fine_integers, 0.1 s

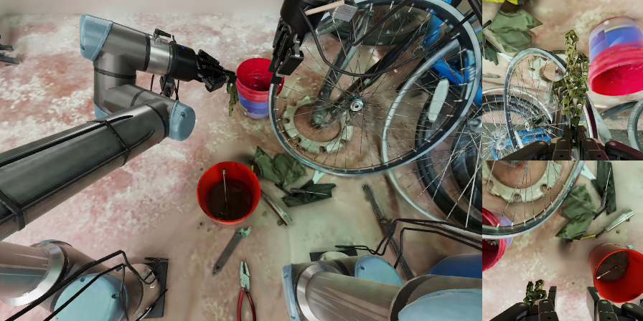R 453 -101 409, -5 21 -98, -100 2 6, 38. L 517 0 344, 23 -83 -50, 96 26 0, 10. Camera 63 11 743, 44 -6 -89, -6 -100 3
45269,-10121,40903,-21084,21599,2819,3763,51681,18,34372,13335,17422,-7628,999

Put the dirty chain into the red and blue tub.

39628,-13131,31828,-17968,24537,2762,3737,51677,13,34383,13335,17406,-7626,31
